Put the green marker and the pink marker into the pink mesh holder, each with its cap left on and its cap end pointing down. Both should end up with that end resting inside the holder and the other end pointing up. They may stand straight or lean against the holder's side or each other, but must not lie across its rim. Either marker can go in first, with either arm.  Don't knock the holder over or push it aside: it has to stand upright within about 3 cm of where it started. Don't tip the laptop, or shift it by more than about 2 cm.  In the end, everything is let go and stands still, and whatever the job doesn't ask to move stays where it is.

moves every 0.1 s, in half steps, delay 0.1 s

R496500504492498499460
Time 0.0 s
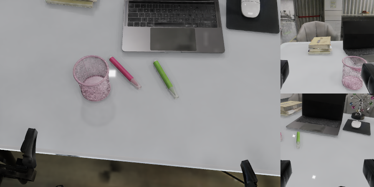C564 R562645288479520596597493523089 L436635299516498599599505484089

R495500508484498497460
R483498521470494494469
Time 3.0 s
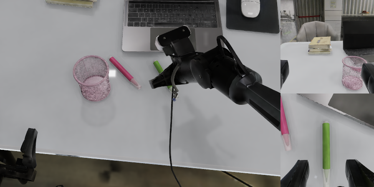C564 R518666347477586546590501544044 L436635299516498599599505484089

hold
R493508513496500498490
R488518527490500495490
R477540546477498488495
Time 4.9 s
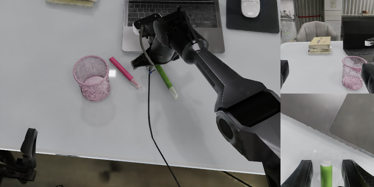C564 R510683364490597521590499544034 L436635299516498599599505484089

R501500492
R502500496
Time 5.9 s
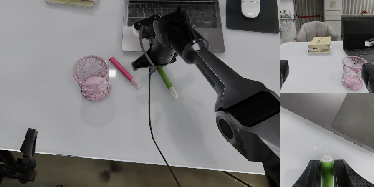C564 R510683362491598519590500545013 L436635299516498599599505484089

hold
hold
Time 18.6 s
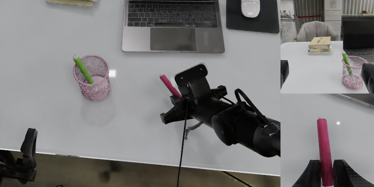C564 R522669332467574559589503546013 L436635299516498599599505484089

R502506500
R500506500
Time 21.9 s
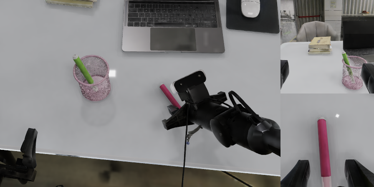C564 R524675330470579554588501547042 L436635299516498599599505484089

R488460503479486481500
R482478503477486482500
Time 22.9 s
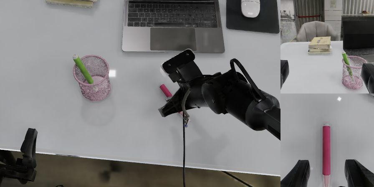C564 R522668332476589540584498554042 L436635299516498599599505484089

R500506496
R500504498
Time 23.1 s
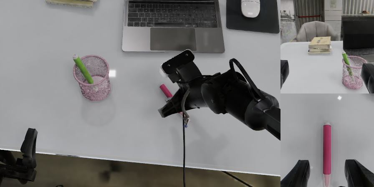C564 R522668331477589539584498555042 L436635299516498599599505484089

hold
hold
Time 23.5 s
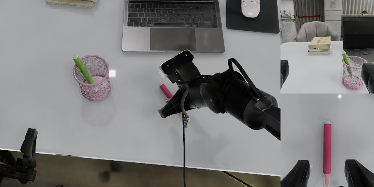C564 R522668331477590538583498555042 L436635299516498599599505484089

R488516523487502493492
R477532540475502486500
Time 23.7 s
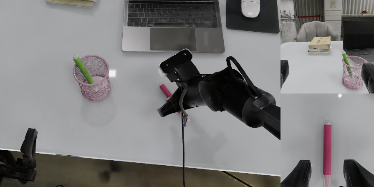C564 R521669333478590537583498556037 L436635299516498599599505484089

R471544550465504480500
R473548544458504479500
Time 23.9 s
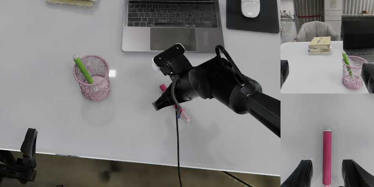C564 R518672337482593531583498556035 L436635299516498599599505484089

R480546531458504479500
R489540517469502484500
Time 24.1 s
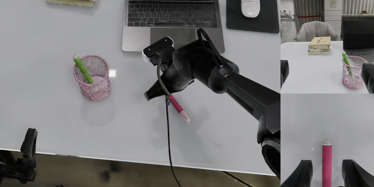C564 R515677342488597520583499555035 L436635299516498599599505484089

R492532507479502489500
R498520498490502495500
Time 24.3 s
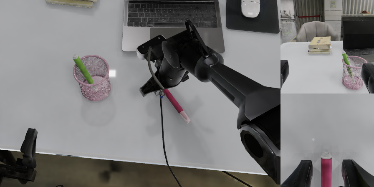C564 R514682344492599512584500555035 L436635299516498599599505484089

R500508494
R503502492
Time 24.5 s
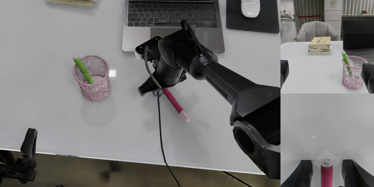C564 R514684345493599510584500555035 L436635299516498599599505484089

R505500490
R505500490
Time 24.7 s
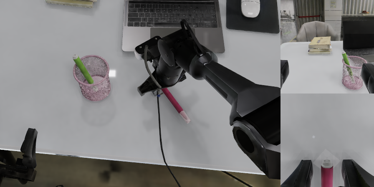C564 R513684345493599511584500554034 L436635299516498599599505484089

R505500490
R505500490
R505500490
R503500492
R503500492
R503500492
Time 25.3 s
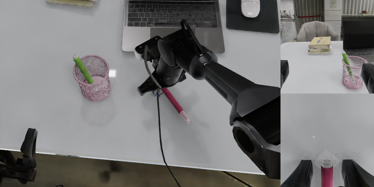C564 R513684345493599511584500554034 L436635299516498599599505484089

R503500492498500498474
R504500494498500500474
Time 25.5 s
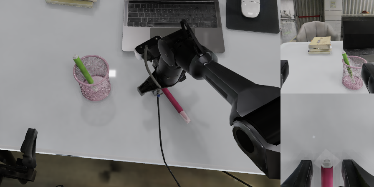C564 R513684345493599510584500554028 L436635299516498599599505484089

R504500496498500500488
R506500498498500500495
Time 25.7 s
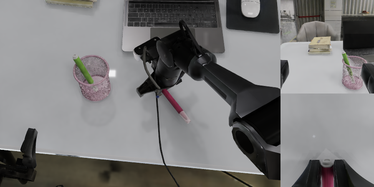C564 R513684344493599510584500554014 L436635299516498599599505484089

R504500500498500500495
R504500500500500500495
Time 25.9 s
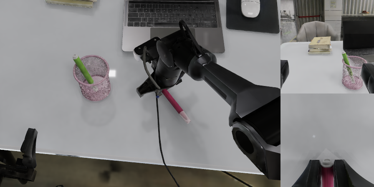C564 R513684344493599510584500554014 L436635299516498599599505484089

R504484500506500504490
R502468502511500507490
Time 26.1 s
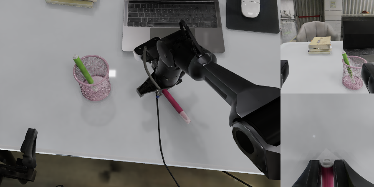C564 R513684344494599509584500554014 L436635299516498599599505484089

R491426509529500516490
R477384522548498527490
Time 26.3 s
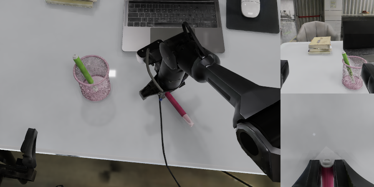C564 R515683342494599509584500554014 L436635299516498599599505484089

R460352533563498538490
R448338538571496543490
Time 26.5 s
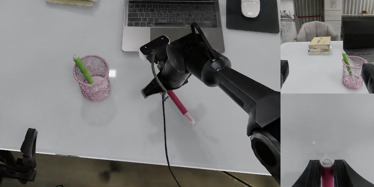C564 R515674342487597520584500554014 L436635299516498599599505484089

R436338538573494545490
R428338537573492547490
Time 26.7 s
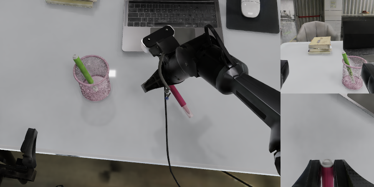C564 R512663344478591536584499555014 L436635299516498599599505484089

R418338538574492551490
R412336538576490553490
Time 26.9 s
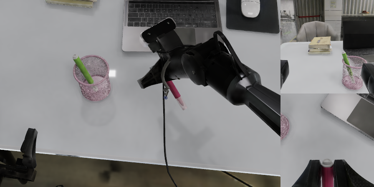C564 R508653345468581550583498556014 L436635299516498599599505484089

R400334537576490555490
R392334535576488557490
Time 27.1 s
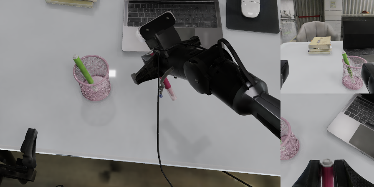C564 R502644347459568561581498558014 L436635299516498599599505484089

R374342533574484561490
R360346528574482563490
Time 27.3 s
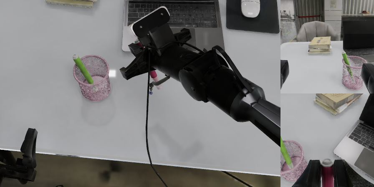C564 R495635349449552569580498560014 L436635299516498599599505484089

R353382524564480556490
R355408522553482548490
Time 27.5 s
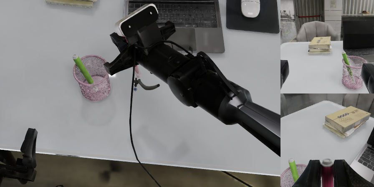C564 R484630350441536572577499564014 L436635299516498599599505484089

R391424517541486539490
R423430513532490532490
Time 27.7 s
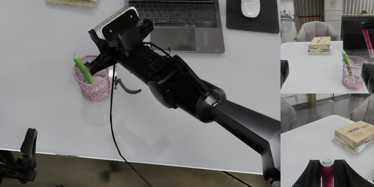C564 R473630352435526571574499568013 L436635299516498599599505484089

R454422507528496526490
R472412506526498524490
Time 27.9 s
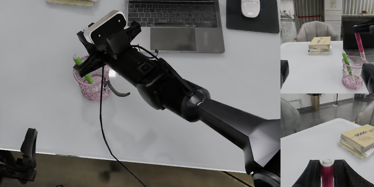C564 R469632352433523570572499569013 L436635299516498599599505484089

R480410503526498524490
R484410505524498524490
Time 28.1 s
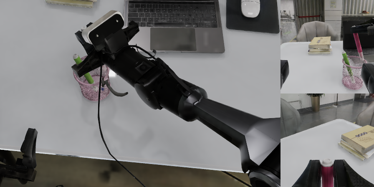C564 R468632353433522571572499569013 L436635299516498599599505484089

R484412503524498524490
R484412503524498524490
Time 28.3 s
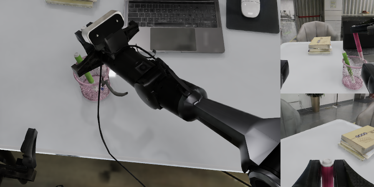C564 R468631353433521571572499569013 L436635299516498599599505484089

R486422501521498521490
R492444501515498515490
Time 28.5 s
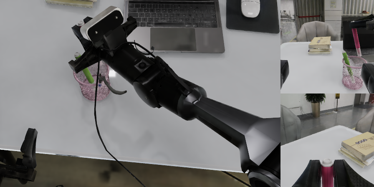C564 R467627353432516571572499569013 L436635299516498599599505484089

R496462500511500511490
R500478500506500506490
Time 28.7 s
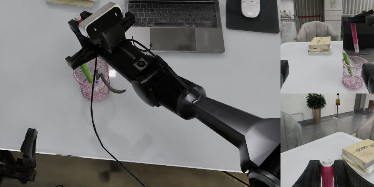C564 R466623354431511571572499570013 L436635299516498599599505484089

R500488500
R502494500
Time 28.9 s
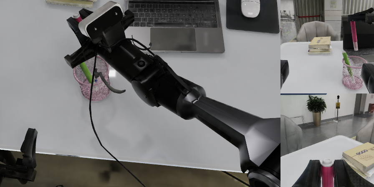C564 R466622354431509571572499570013 L436635299516498599599505484089

R500494500500500502504
R500496500
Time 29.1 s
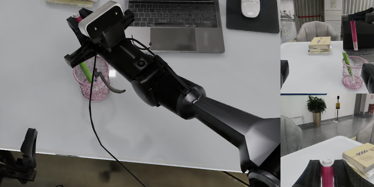C564 R466622354431508572572499570013 L436635299516498599599505484089

R502496500500500500490
hold
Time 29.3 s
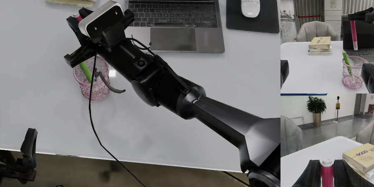C564 R466621354431508572572499570014 L436635299516498599599505484089

hold
hold
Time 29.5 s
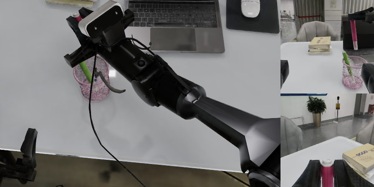C564 R466621354431508572572499570013 L436635299516498599599505484089

hold
hold
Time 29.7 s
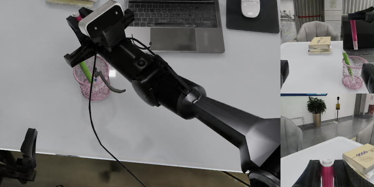C564 R466621354431508572572499570013 L436635299516498599599505484089

hold
R498524498
R498546496
R502586494500498500490
R506624494
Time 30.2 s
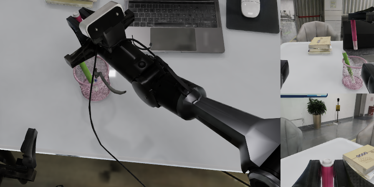C564 R466622353430506571572499570013 L436635299516498599599505484089

R510642493
R514636495
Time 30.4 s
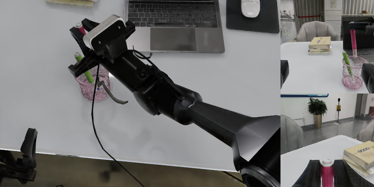C564 R466631352430506571571499570013 L436635299516498599599505484089

R516610497498500500504
R518590499500502500490
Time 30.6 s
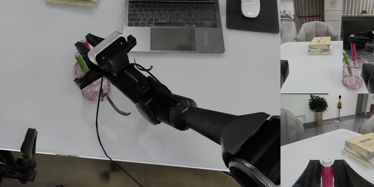C564 R466641351429507570571499571013 L436635299516498599599505484089

R516564501500502500495
R514548501
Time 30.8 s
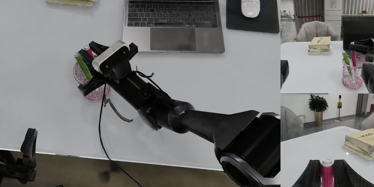C564 R467647351429506570571499571013 L436635299516498599599505484089

R512534501
R510526501
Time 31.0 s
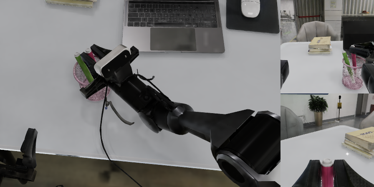C564 R468649351429506571571499571013 L436635299516498599599505484089

R510524501
R510524501
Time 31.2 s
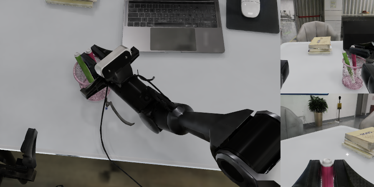C564 R468649351429505571571500571013 L436635299516498599599505484089

R510524501
R508524501
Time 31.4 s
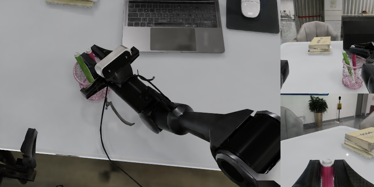C564 R468650351429505571571500571013 L436635299516498599599505484089

R508520501
R504512502
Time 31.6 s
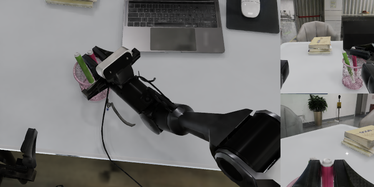C564 R469651351430506571571500570013 L436635299516498599599505484089

R502504500
hold
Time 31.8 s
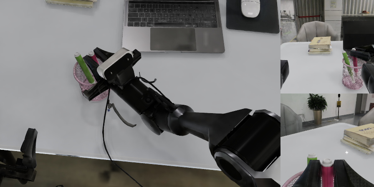C564 R469652351430507571571500570013 L436635299516498599599505484089

hold
hold
R500498500500500500517
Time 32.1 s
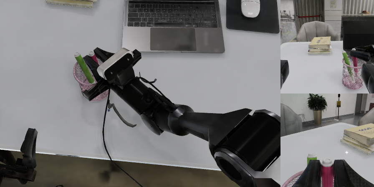C564 R469652351430507571571500570013 L436635299516498599599505484089

R500498500500500500517
R500500500500500500510
